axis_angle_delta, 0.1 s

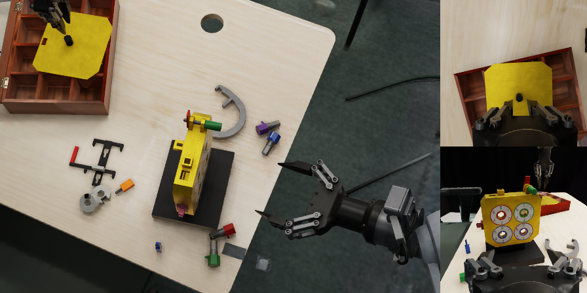R 418 81 117, 5 93 -36, 100 -5 0, 90. L 563 545 116, 0 0 -100, -98 -20 0, 25. Camera 108 33 1015, 35 15 -92, 40 -92 0

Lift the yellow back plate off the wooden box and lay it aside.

left position: 0.0 0.5 -0.3; rotation: -0.13 0.43 0.90 1.2; gripper: 2.6
